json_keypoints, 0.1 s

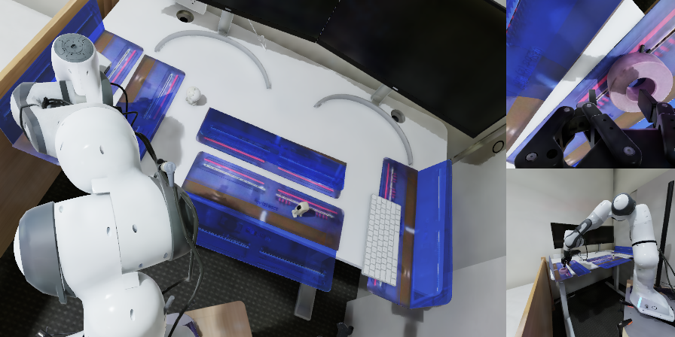R 634 119 64, 25 7 -97, -24 97 1, 53. Camera -10 -4 994, 42 -31 -85, -14 -95 28
{"arm": {"points": [604.2, 110.9, 180.1, 643.0, 83.8, 64.0, 625.6, 154.7, 64.5]}}

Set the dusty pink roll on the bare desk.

{"arm": {"points": [607.1, 112.6, 181.1, 645.9, 85.5, 65.0, 628.5, 156.4, 65.6]}}
